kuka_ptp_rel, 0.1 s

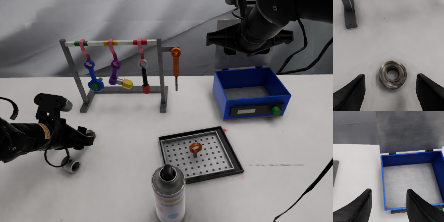R joints 23 103 -91 -26 44 39, 485 -162 229, 67 -1 -74, -3 -100 -1, 38. L joints -3 109 -41 31 -18 -21, 410 251 43, 68 -17 -71, -25 -97 0, 59. Camera 16 -12 480, 73 4 -68, 1 -100 -5

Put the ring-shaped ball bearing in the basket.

R: GRIP(38.0)
L: PTP_REL {A1 0.00, A2 0.77, A3 -0.47, A4 -0.33, A5 -0.29, A6 0.39}
L: GRIP(60.2)
